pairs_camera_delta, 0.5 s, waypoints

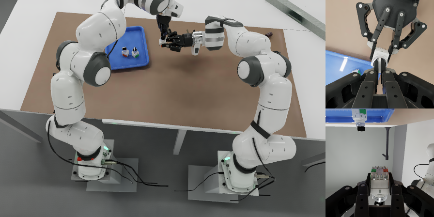R 3 -371 1232, -99 14 -9, 16 89 -42, 32. L 3 -396 1180, -2 43 90, 43 82 -38, 6. Camera 1114, 2 -43 -90

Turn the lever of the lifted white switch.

R: position x=-1 y=+0 z=+1 rotation rx=+0.0 ry=+0.2 rz=-0.2 grip=-32 | L: position x=+1 y=+1 z=+0 rotation rx=-1.2 ry=+21.5 rz=+44.6 grip=-6
